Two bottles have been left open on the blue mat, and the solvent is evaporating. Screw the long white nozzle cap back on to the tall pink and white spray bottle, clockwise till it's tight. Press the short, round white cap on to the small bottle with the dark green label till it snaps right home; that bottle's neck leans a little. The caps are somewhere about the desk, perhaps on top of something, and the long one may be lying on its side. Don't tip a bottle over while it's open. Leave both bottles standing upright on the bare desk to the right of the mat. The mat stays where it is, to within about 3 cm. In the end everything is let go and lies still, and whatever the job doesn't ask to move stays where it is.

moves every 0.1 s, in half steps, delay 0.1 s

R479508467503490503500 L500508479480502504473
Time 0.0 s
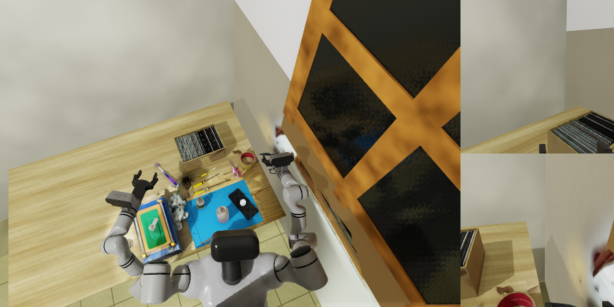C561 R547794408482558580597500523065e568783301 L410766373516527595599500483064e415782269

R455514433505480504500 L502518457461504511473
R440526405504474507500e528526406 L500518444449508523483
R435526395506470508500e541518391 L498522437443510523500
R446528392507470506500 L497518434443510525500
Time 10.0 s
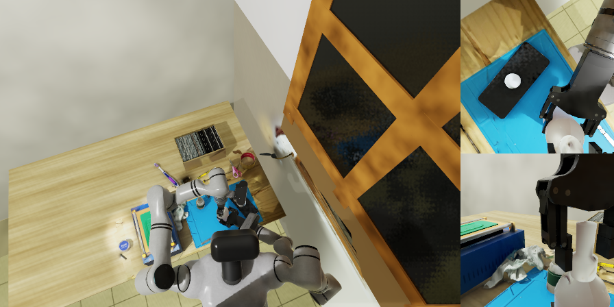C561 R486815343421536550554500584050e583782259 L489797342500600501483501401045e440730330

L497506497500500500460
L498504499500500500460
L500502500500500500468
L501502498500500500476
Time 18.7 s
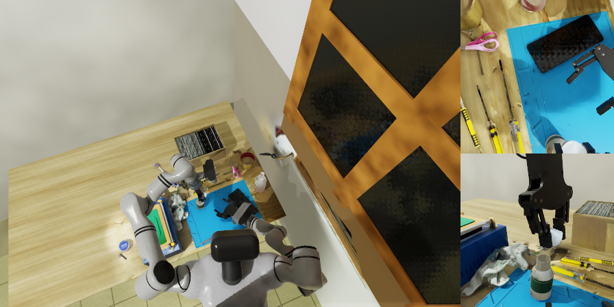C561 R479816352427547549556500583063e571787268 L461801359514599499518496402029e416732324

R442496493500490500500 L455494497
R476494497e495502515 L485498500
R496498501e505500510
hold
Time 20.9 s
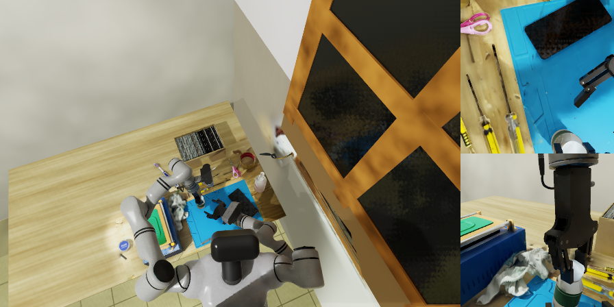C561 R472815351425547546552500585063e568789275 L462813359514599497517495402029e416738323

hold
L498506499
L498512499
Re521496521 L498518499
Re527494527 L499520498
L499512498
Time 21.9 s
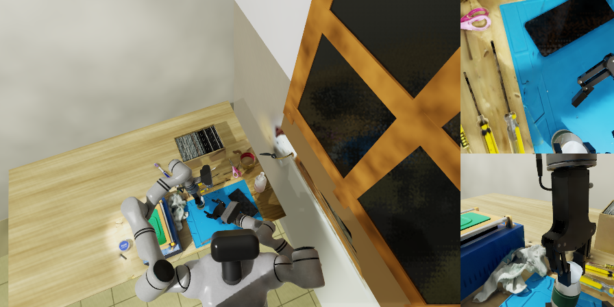C561 R469820353425548546552500585063e569788280 L462816359515599497518494402042e416738322

R433524536e473496569 L504446501
R446518528 L495410503
R457506519 L482394497
R476498510 L475408495
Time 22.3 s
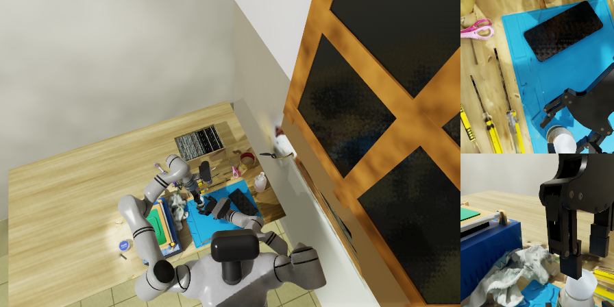C561 R459825359425548546553500585063e564788288 L461800358515599496517494402045e415733323

R489494501e512492529 L469430491
R494492500501498502460e517492526 L481464494
R503496505505498497460 L494488500
R501498504500500500460
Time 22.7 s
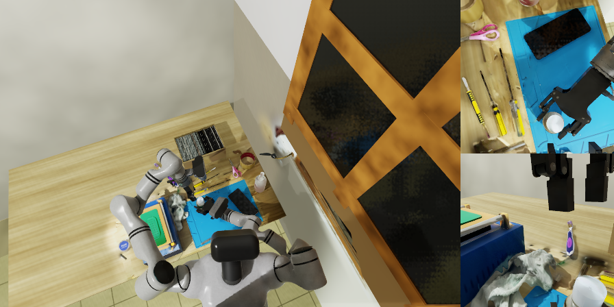C561 R458824359425547546552500586038e563787291 L457792357515599497518494402045e412726322

R499500502500500500463
R500500500500500500464
R502498501502500501465
R502498501500500500465
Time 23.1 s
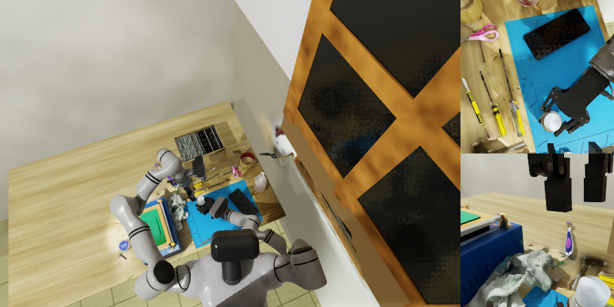C561 R458824359425547546552500585036e563787291 L457792357515599497517494402045e412726322

R499500502
hold
hold
hold
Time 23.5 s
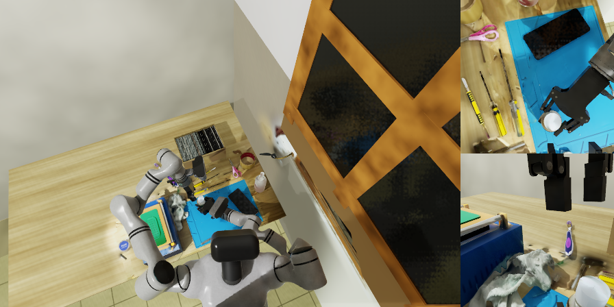C561 R458824360425547546552500585036e565787291 L457792357515599497517494402045e412726322

R515474500
R529450502500502500490
R571466506502512501490
R609494505501520498490e571496452
R629510507499522498490e578490442
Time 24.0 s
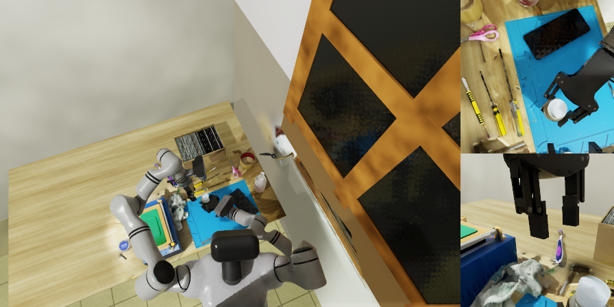C561 R470817360428546551558501581036e571787286 L457792357515599497517494402045e412726322

R627506506501520496490
R625508506499524498490
R624506505500524500490
R625506506500522500490
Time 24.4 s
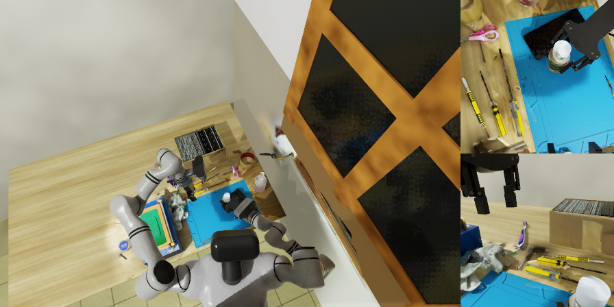C561 R495817362437546562570500571036e584783273 L457792357515599497517494402045e412726322

R626504504499522498490
R624504503499522498490e541462439
R622504503500522500490
R625504502498524499490
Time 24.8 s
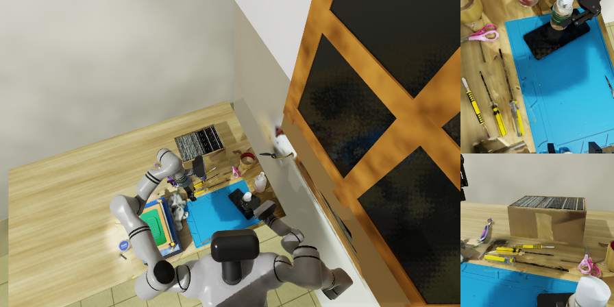C561 R521818363448546572581500559036e594775262 L457792357515599497517494402045e412726322

R624504503499522498490
R594520501500516500490
R569538500500510500490
R536538498
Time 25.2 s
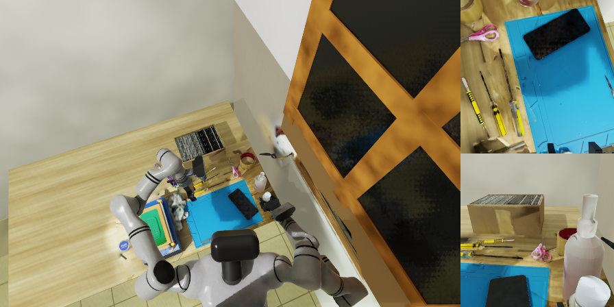C561 R541822364457547577588500548036e600769256 L457792357515599497517494402045e412726322

R515528500
R500512500
hold
hold
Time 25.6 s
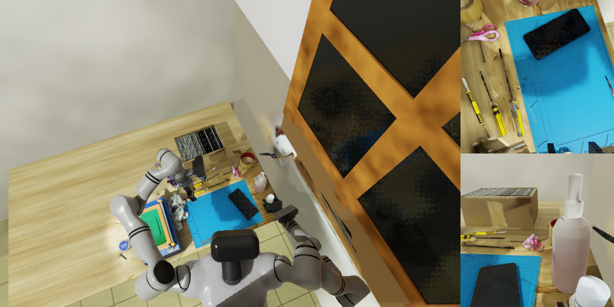C561 R543825364458547578588500548036e601767256 L457792357515599497517494402045e412726322

hold
R498500499500500500529
R500500500500500500529
R500500500500500500524
R500500500500500500507
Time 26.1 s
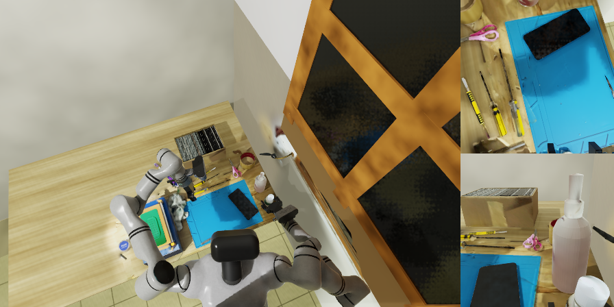C561 R543825364458547578588500548063e602767256 L457792357515599497517494402045e412726322

hold
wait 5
R511486478
R523470457
R532466447
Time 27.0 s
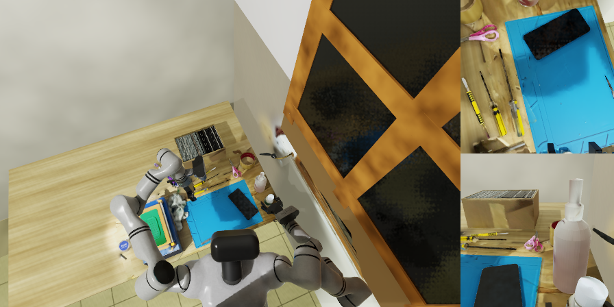C561 R544822360457546578588500548063e603763253 L457792357515599497517494402045e412726322

R532468447
R520484466
R510498488
hold
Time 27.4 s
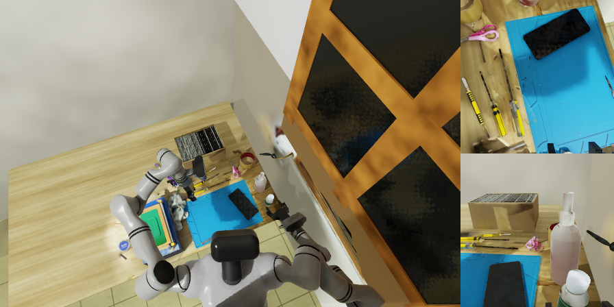C561 R548818353457547578588500548063e606755248 L457791357515599497517494402045e412726322

hold
hold
hold
hold
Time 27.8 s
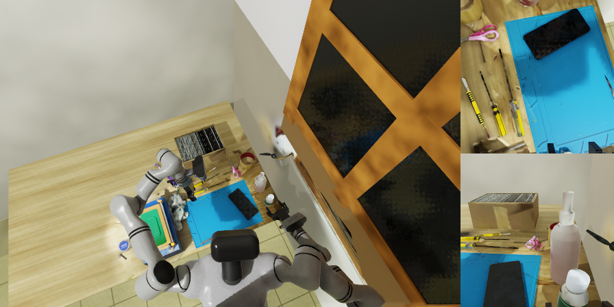C561 R548818353457547578588500548063e606755248 L457791357515599497517494402045e412726322

hold
hold
hold
hold
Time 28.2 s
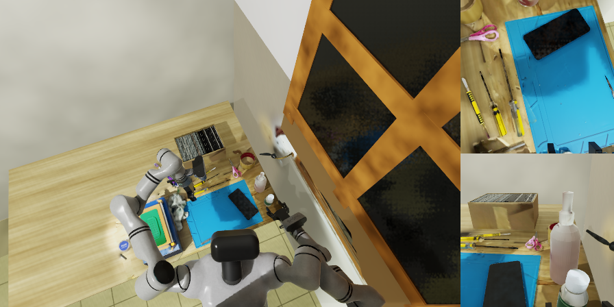C561 R548818353457547578588500548063e606755248 L457791357515599497517494402045e412726322

hold
hold
hold
hold
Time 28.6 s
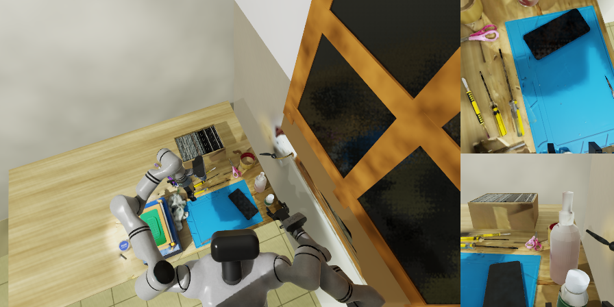C561 R548818353457547578588500548063e606755248 L457791357515599497517494402045e412726322

done
